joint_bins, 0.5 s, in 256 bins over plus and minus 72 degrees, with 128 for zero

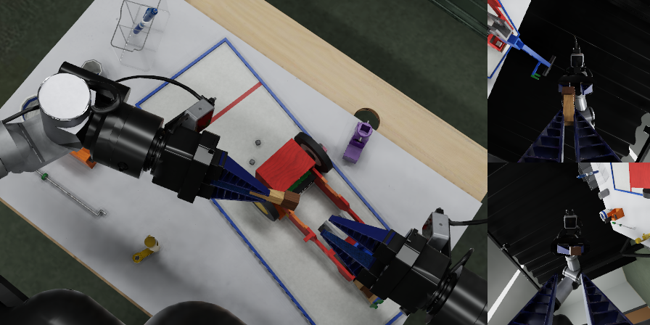R joints -47 -53 69 -77 5 -60 79, 325 -16 293, 1 100 -7, -44 -6 -90, 34. L joints 0 48 -15 -103 130 53 72, 309 88 284, 31 -94 -16, 47 0 88, 14. Camera 146 -2 1197, 19 14 -97, 59 -81 0

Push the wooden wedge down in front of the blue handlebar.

128 128 128 128 128 128 128 84 127 123 128 129 130 130 132 0
